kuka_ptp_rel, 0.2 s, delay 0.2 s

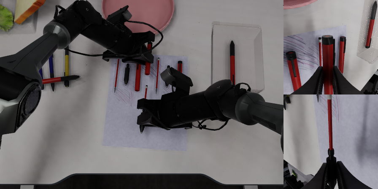R joints 31 108 -48 79 35 -33, 256 -13 63, 4 69 -72, -8 -72 -69, 12. L joints -19 139 -106 -51 60 9, 423 -18 59, -8 -69 -72, -3 -72 69, 12. Camera -2 -4 864, 37 0 -93, 1 -100 0

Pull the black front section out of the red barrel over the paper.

R: PTP_REL {A1 -7.92, A2 -3.59, A3 4.32, A4 -3.89, A5 4.47, A6 -3.34}
R: GRIP(0.0)
L: PTP_REL {A1 -2.22, A2 -3.31, A3 2.31, A4 4.81, A5 -2.17, A6 -4.37}
L: GRIP(0.0)
